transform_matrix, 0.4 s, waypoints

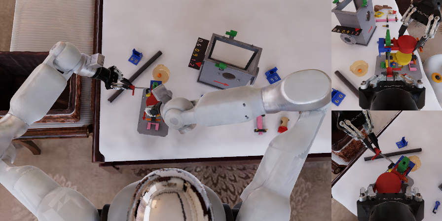R 429 42 201, 41 28 -87, 58 -82 1, 64. L 497 137 202, -5 -64 -76, -100 8 0, 15. Camera 51 11 1278, 31 -1 -95, 0 -100 1
right matrix: 0.705 0.578 0.410 0.429 0.505 -0.816 0.283 0.042 0.498 0.008 -0.867 0.201; gripper: 0.064
left matrix: -0.066 -0.997 -0.051 0.497 -0.761 0.083 -0.643 0.137 0.645 -0.003 -0.764 0.202; gripper: 0.015

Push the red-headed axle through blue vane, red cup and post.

right matrix: 0.705 0.578 0.411 0.429 0.506 -0.816 0.279 0.042 0.496 0.011 -0.868 0.200; gripper: 0.023
left matrix: -0.066 -0.997 -0.050 0.497 -0.761 0.083 -0.643 0.132 0.645 -0.004 -0.764 0.204; gripper: 0.000
